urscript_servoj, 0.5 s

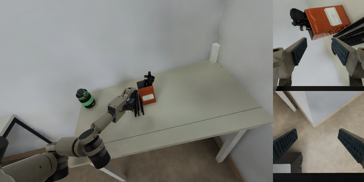R joints 117 -88 68 83 -11 -59 -154, 449 -434 -202, 41 -2 -91, -1 -100 2, 76. L joints 31 71 -25 -115 28 90 32, 615 365 150, 91 12 -40, -42 15 -90, 51. Base. Head 32 50. Camera 297 22 624, 51 49 -70, 47 -84 -25
servoj([2.0482, -1.5413, 1.1849, 1.4431, -0.1867, -1.0348, -2.6836]) # right
rq_move(0) # right
servoj([0.5488, 1.2390, -0.4394, -2.0150, 0.4841, 1.5666, 0.5566]) # left
rq_move(82) # left
set_base([0.000, 0.000, 0.0000])
set_head([0.5589, 0.8699])

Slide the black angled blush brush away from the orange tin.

servoj([0.5769, 1.5932, -0.6928, -1.9153, 0.5028, 1.7871, 0.0198]) # left
rq_move(69) # left
set_head([0.5572, 0.8701])
